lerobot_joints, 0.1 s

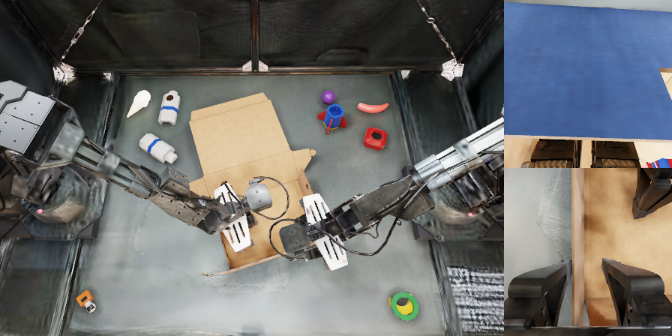R joints 21 1 39 -16 26 15, -111 -105 69, -3 42 -91, 94 31 11, 32. L joints -13 22 24 50 23 -78, -48 1 17, 18 -51 -84, 93 36 -2, 0. Camera -295 -15 828, 43 2 -90, 1 -100 -2
{"right_j1.pos": 21.2, "right_j2.pos": 0.9, "right_j3.pos": 38.6, "right_j4.pos": -16.4, "right_j5.pos": 26.1, "right_j6.pos": 14.7, "right_grip.pos": 52, "left_j1.pos": -13.0, "left_j2.pos": 21.8, "left_j3.pos": 24.5, "left_j4.pos": 49.7, "left_j5.pos": 22.8, "left_j6.pos": -77.6, "left_grip.pos": 0}

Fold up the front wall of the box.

{"right_j1.pos": 22.1, "right_j2.pos": 0.8, "right_j3.pos": 38.8, "right_j4.pos": -17.1, "right_j5.pos": 26.0, "right_j6.pos": 16.3, "right_grip.pos": 51, "left_j1.pos": -14.3, "left_j2.pos": 23.0, "left_j3.pos": 25.5, "left_j4.pos": 49.1, "left_j5.pos": 23.4, "left_j6.pos": -77.8, "left_grip.pos": 0}
